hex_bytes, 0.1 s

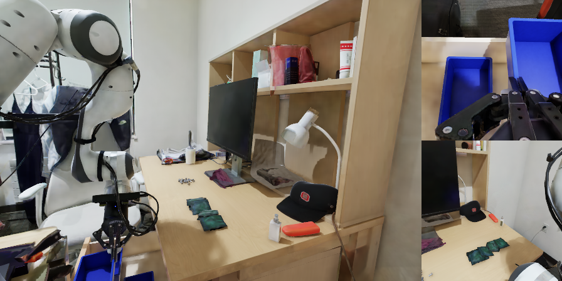R -284 459 555, 21 73 -65, -94 -3 -34, 4. Camera 390, 0 16 99, 100 -2 0

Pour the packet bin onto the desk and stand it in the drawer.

7B87FC849800800800FF3
